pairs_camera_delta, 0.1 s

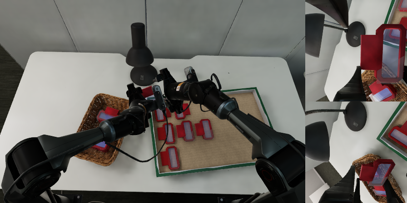R 34 -36 766, -48 -3 88, 37 90 23, 89. L -48 -4 781, 1 -27 96, 32 91 25, 70. Camera 889, 1 -46 -89

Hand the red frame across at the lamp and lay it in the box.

R: position x=+1 y=-1 z=-4 rotation rx=+0.2 ry=-0.2 rz=+0.2 grip=+1 | L: position x=+1 y=-5 z=-4 rotation rx=+0.7 ry=+1.0 rz=-1.0 grip=-10
